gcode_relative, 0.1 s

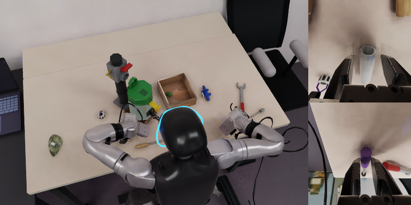R 177 -383 15, 15 -49 -86, 97 26 2, 14. L 250 149 27, 10 23 -97, -94 33 -2, 43. Camera -237 159 1067, 50 -15 -85, -29 -96 0

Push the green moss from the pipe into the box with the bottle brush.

T1 G91 G1 X-0.2 Y0.3 Z-0.4 A0.1 B0.2 C0.0 S33.5
T2 G91 G1 X0.0 Y0.0 Z0.0 A0.0 B0.0 C0.0 S44.1
